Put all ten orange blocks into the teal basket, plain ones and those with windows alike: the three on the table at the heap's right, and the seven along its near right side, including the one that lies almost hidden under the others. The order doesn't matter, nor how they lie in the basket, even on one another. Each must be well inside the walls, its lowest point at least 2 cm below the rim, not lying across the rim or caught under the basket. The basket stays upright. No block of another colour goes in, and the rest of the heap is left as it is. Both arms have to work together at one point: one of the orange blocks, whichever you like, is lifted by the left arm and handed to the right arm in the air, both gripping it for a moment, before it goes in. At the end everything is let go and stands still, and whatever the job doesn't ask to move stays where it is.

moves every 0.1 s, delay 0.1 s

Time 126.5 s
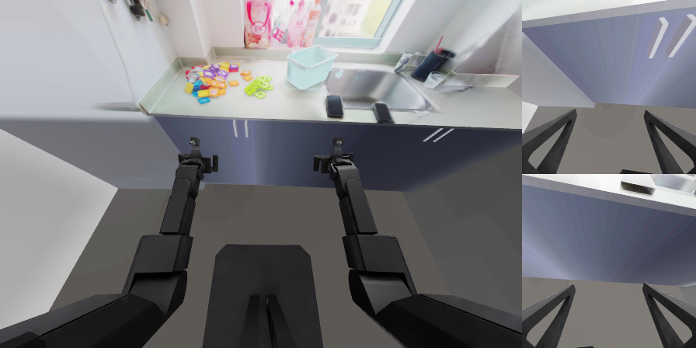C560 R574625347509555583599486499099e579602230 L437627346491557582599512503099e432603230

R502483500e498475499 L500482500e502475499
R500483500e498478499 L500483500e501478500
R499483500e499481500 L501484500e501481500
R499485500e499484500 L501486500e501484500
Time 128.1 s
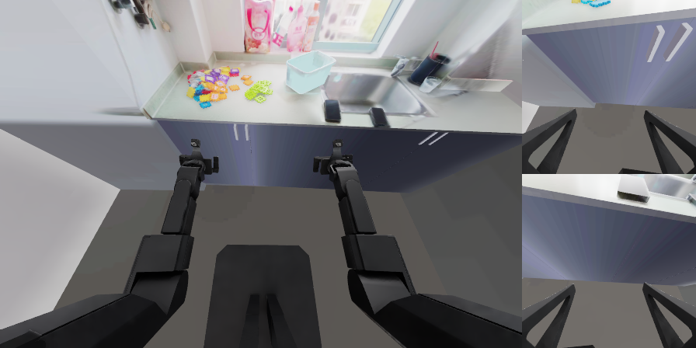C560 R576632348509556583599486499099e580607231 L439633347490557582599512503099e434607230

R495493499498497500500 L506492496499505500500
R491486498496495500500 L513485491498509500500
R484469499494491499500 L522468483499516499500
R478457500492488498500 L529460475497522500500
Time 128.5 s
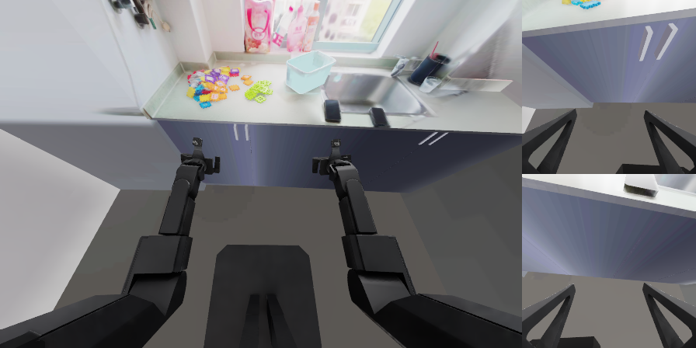C560 R573632346505562578599487504099e580607232 L443630345499559580599511494099e432607230

R474442505493485498500 L532452470497525501500
R472435505492483498500 L537446471498528500500
R471435503491483497500 L538445470499529501500
R471437502491483497500 L538446470498528501500
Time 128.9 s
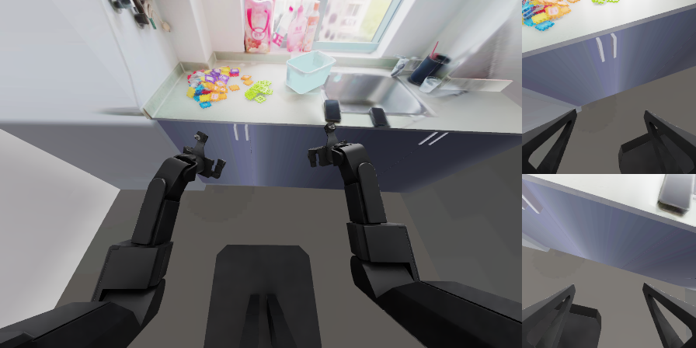C560 R559613344489579561595491530099e585603244 L459613331532567567588506452099e420602229

R470440502491482498500 L539445472498528500500
R471442501490482497500 L539441476500529500500
R476449501491485497500e591412569 L534448477500526501500
R493460497492485488500e581401563 L531454478500523501500
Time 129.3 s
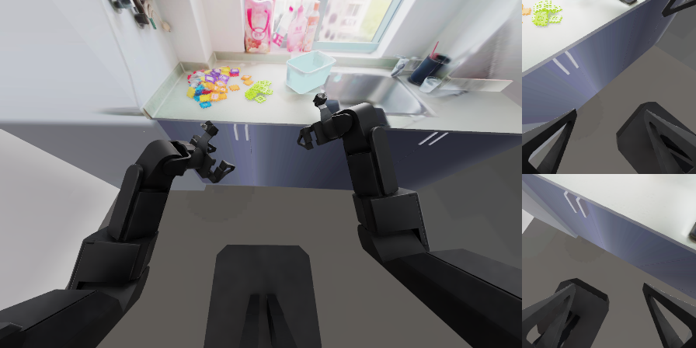C560 R544595343472585544587504549099e592593262 L473596320554570548566500425099e411597236

R495472498495489491500 L525466482500518500500e472471534
R488482497497492496500 L517474489501513500500e469469529
R493496494496496498500e507479511 L503490492500507504500
R499500496498498497500e507486505 L502494498
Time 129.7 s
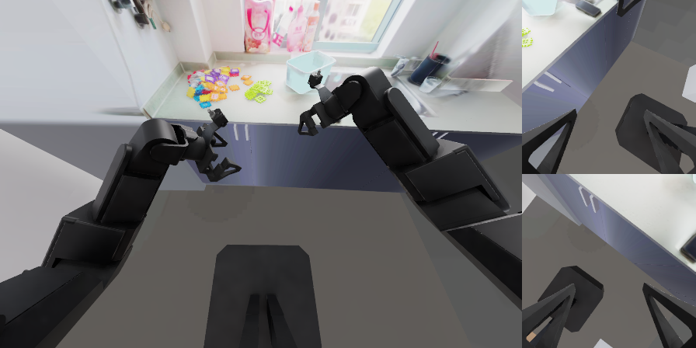C560 R540585342473591532579502561099e610569278 L481585314562571534548500412099e403589248

R507495501 L505496497
R506497500 L504496498
R505498499 L504496498
R505498499 L504496498
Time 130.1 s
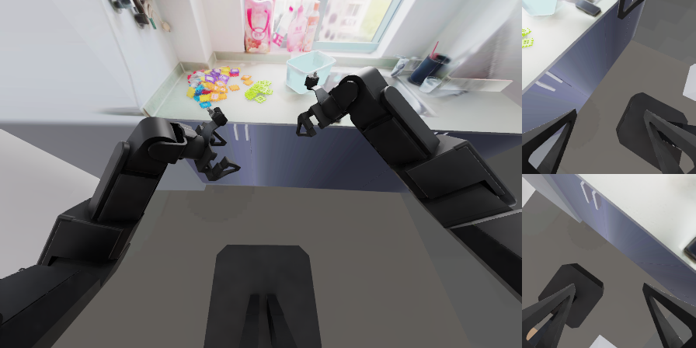C560 R541585343474591532580501561099e611567279 L481585314562571533547500412099e402588248

R504498499 L503497499
R501498500 L501497500
L500498500
hold
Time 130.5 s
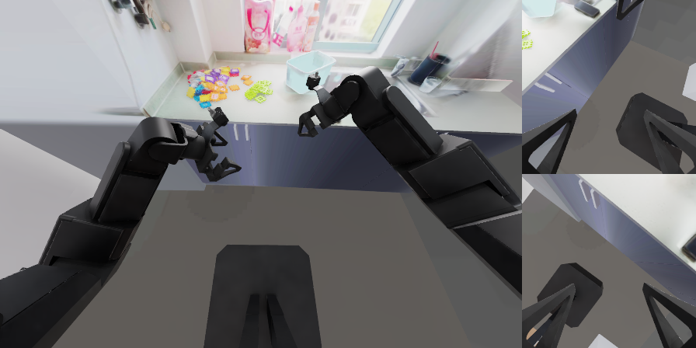C560 R542584343475591533580500561099e611566280 L482584313563571533547500412099e402588249

hold
B505500503
B510501505
B515501506
B519502508
B520502508
B520502508
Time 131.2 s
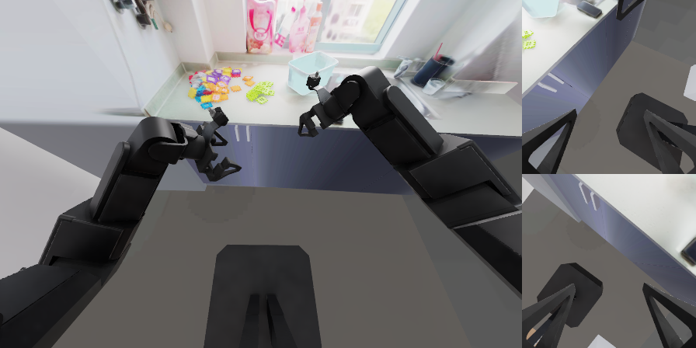C560 R541581346475591532579500561099e611563282 L481581316562571534548500412099e402585251

B520503508
B520503508
B520503508
B520503508
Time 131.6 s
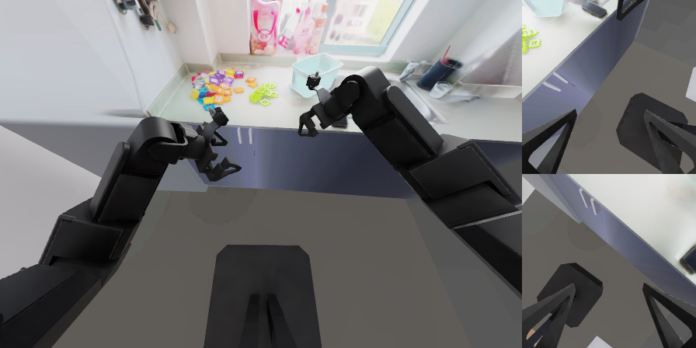C559 R541583343475591532579500561099e611565279 L481583313563571533547500412099e403587248

B520503508
B520502508
B520502508
B520502509
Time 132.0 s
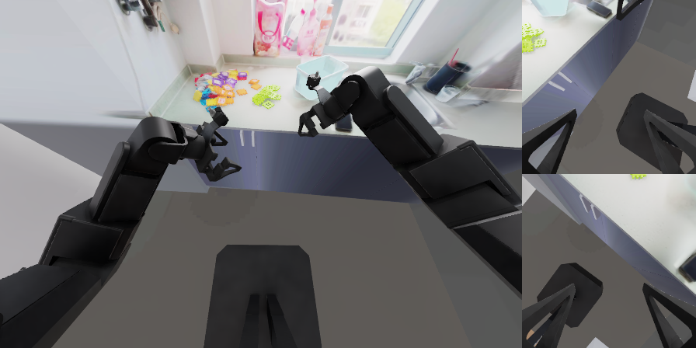C560 R546586346475591533580500560099e616568282 L486586316563571533547500412099e407590252

B520503508
B520503508
B520503508
B520503508
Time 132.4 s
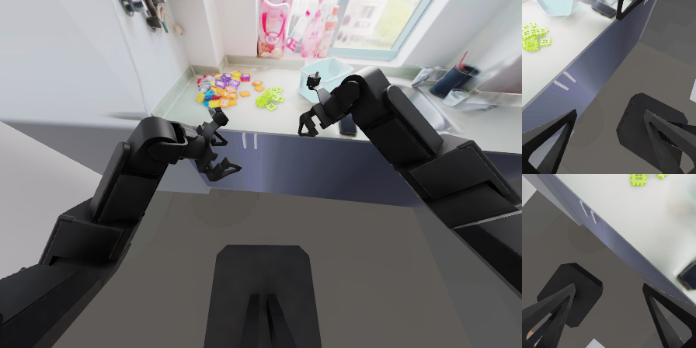C560 R536585346475591533579500561099e606567282 L476585316563571533547500412099e397589251

B520503508
B520503508
B520503508
B520502509
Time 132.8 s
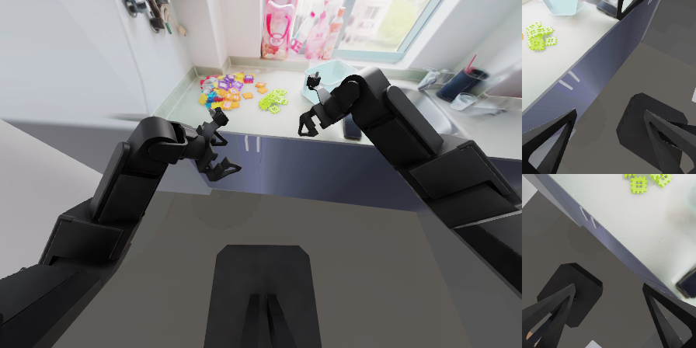C559 R541584344475591532579500561099e611565280 L481583314563571533547500412099e402587249

B520502509
B520502508
B520503508
B520503508
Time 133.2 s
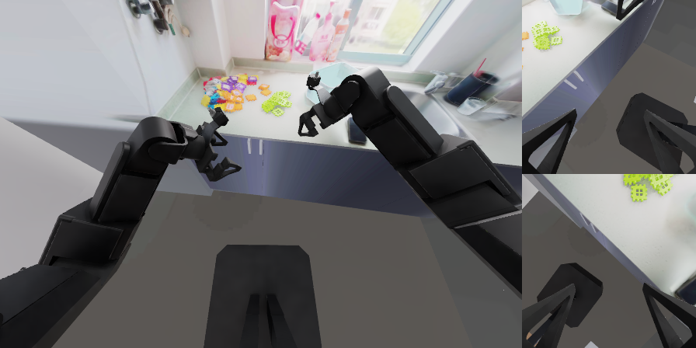C559 R540583345475591533580500560099e609564281 L480582316563571533547500412099e400587252

B520503508
B520503508
B520503508
B520503508
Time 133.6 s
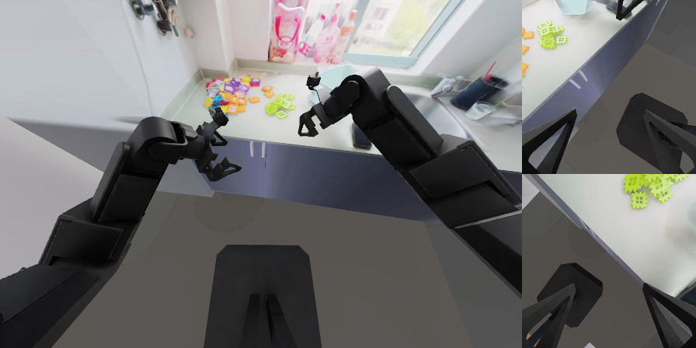C560 R541584344475591533579500561099e610566281 L481584315563571533547500412099e402588250

B520502508
B520502509
B520502509
B520503508
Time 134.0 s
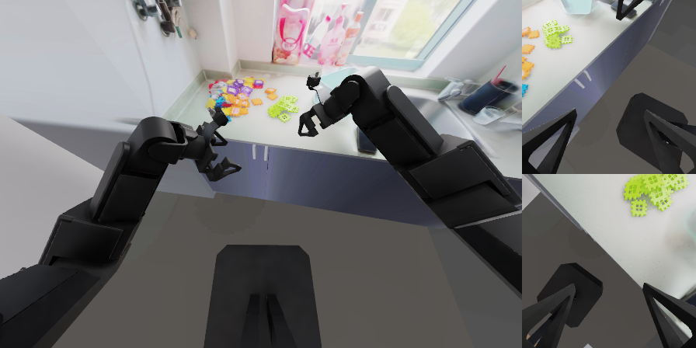C560 R541590344475591533580500561099e611571280 L481590315563571533547500412099e402594250

B520503508
B520503508
B520503508
B520503508
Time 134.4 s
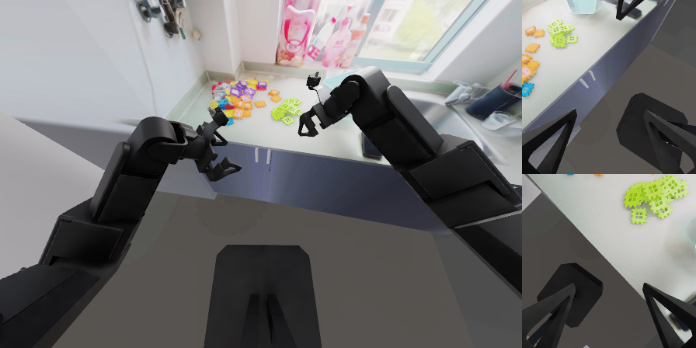C560 R542588345475591532579500562099e612569282 L482588314562571534548500412099e404592249

B520502508
B521502508
B521502508
B521503508
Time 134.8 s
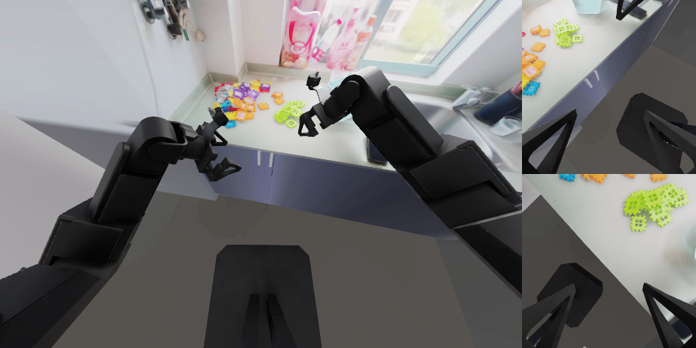C560 R540585345475591533580500561099e610566281 L480585315563571533547500412099e401589250

B520503508
B520503508
B520503508
B520503508
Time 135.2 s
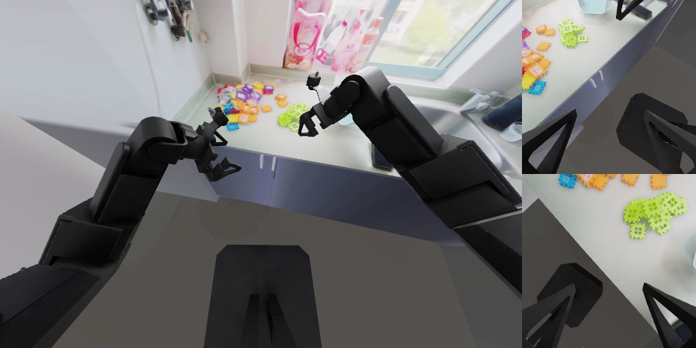C559 R541584344475591533580500560099e610565280 L481584315563571533547500412099e401588251

B520502508
B520502508
B520502508
B520503508
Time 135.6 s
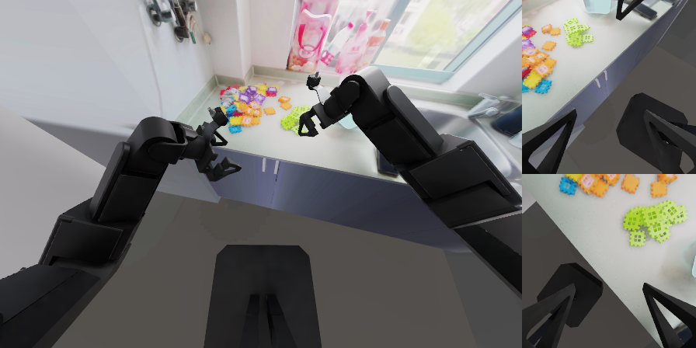C560 R541584342475591532579500561099e611566278 L481584312563571533547500412099e402588247

B520503508
B520503509
B520503508
B520502508
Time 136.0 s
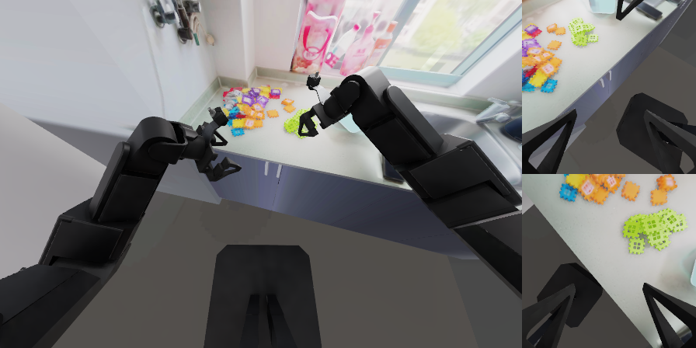C560 R541585343475591533580500560099e610567278 L481585314563571533546500411099e401589250

B520502508
B520502508
B520503508
B520503508
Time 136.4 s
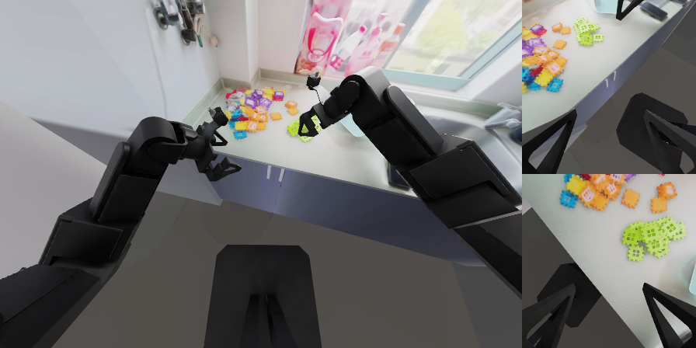C560 R541584345475591533580500560099e610565281 L481583316563571533547500412099e401587251

B520503508
B521503509
B521502509
B521502508
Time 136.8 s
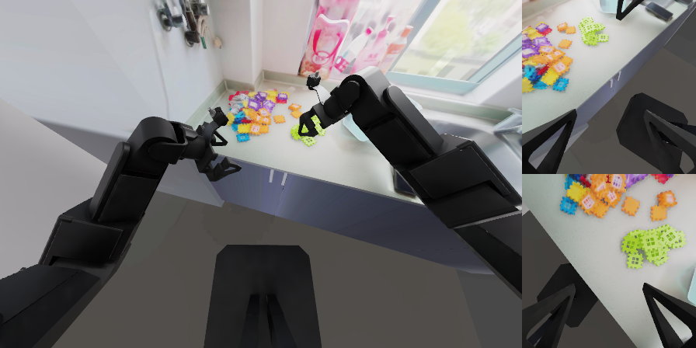C560 R540584344475591533580500561099e609566280 L480584314563571533547500412099e401588250

B520502508
B520503508
B520503508
B520503508
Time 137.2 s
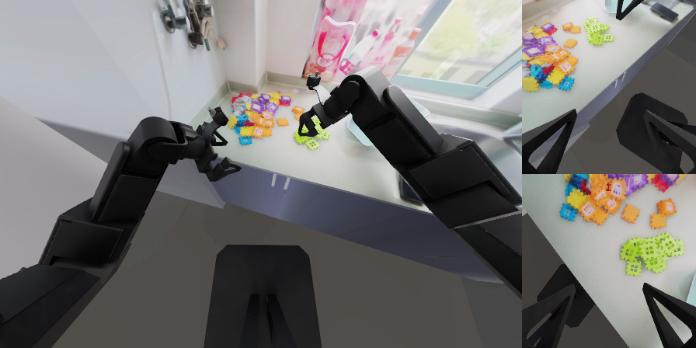C560 R540583345475591533580500560099e609564281 L480583315563571533547500412099e400587251

B520503508
B520502508
B520502508
B520502508
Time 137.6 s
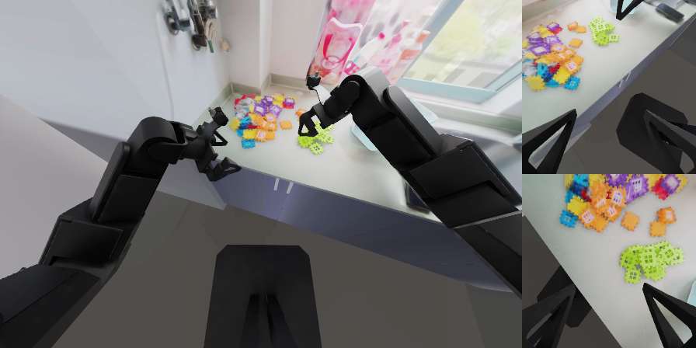C560 R541584344475591533580500560099e610566280 L480584315563571533546500411099e400588251

B520502509
B520503509
B521503508
B521503508
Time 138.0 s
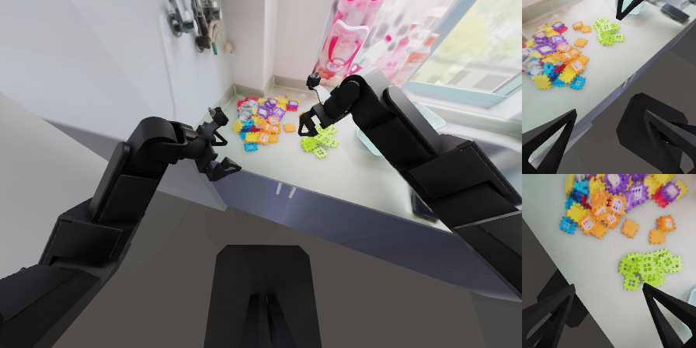C560 R543584346475591533579500561099e613565283 L483583317563571533547500412099e405587252

B521503508
B521502508
B520502508
B520502508
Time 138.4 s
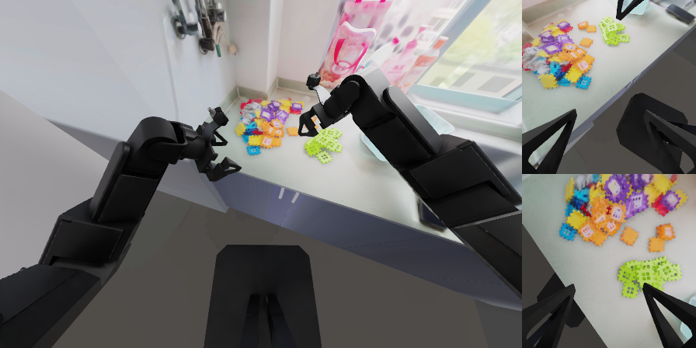C560 R543587346475591532579500561099e613569283 L483587317562571534548500412099e404591251

B520502508
B520503508
B520503508
B520503508
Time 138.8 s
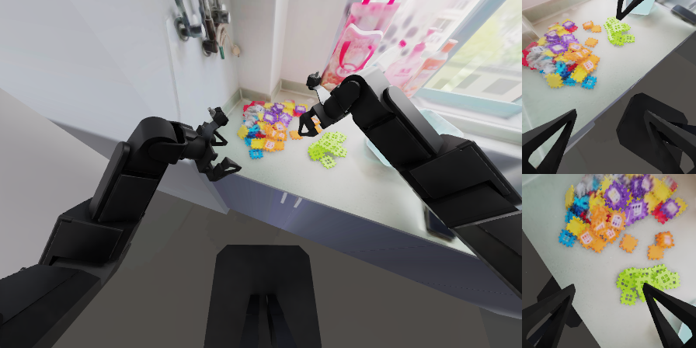C559 R542584345475591533580500560099e612565281 L482583316563571533547500412099e403587251

B520503509
B520502509
B520502508
B516502506
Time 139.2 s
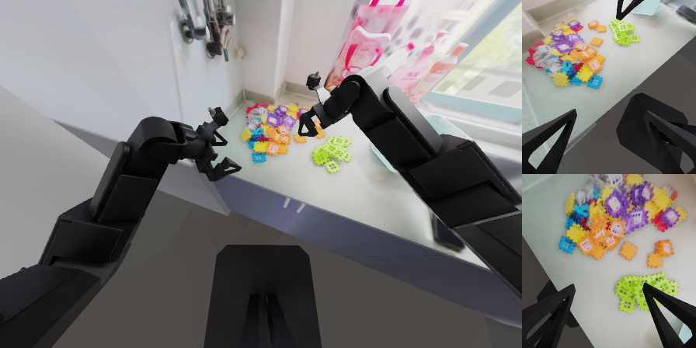C559 R540583348475591532579500561099e610565284 L480583317562571534548500412099e402587252

B511501503
B506501502
hold
hold
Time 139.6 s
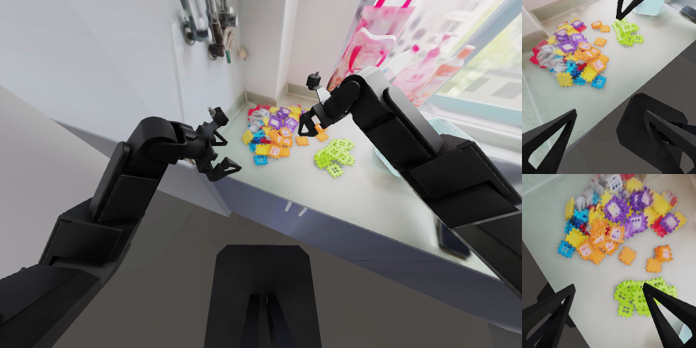C559 R541582344475591532579500561099e611564280 L481582314562571534548500412099e402586249

hold
R501501503500495498479
R502504507499491496479
R507509516496486492490e506467517
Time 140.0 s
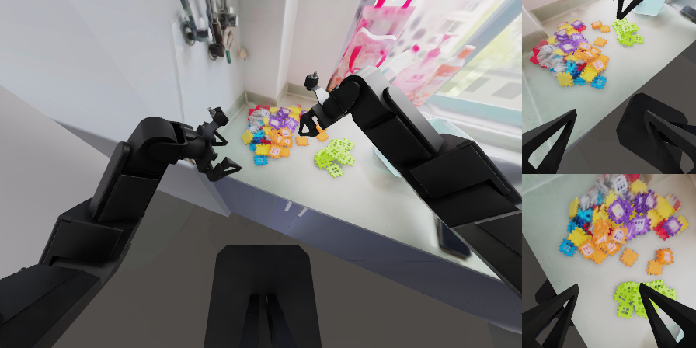C559 R539583344474592531573498568076e611560283 L481582314562571534548500412099e402586249

R510514522494481490500e504458524
R519515530495478485500
R518519530493477486500
R514523530492477486500
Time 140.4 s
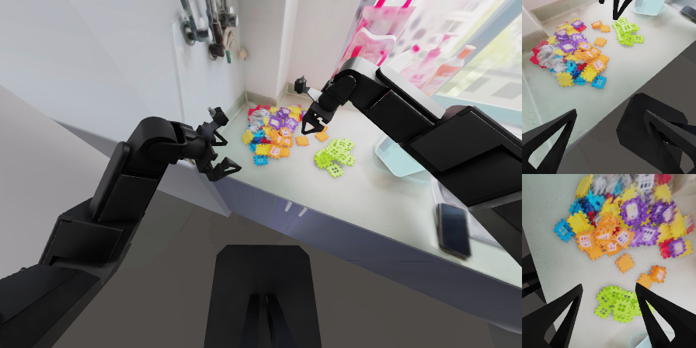C559 R541586350479596518546494588077e610549290 L481582314562571534548500412099e402586249

R507522529492477486500e467460536
R507522528493477486500e460458537
R514521530495478484500
R510528522496487490500
